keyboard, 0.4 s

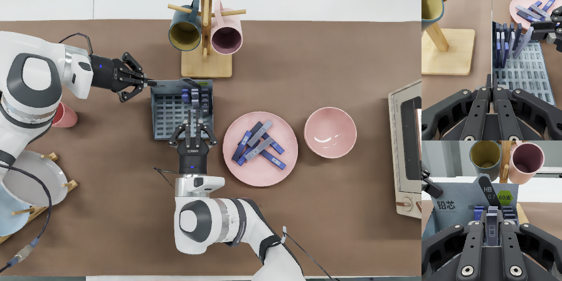R -46 737 157, -1 8 100, 100 -1 1, 18. L -160 724 243, 77 63 2, 2 0 -100, 3. Camera 854, 0 99 12, 100 0 0

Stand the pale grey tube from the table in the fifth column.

R> d1 w2 k1 x18 L> x3
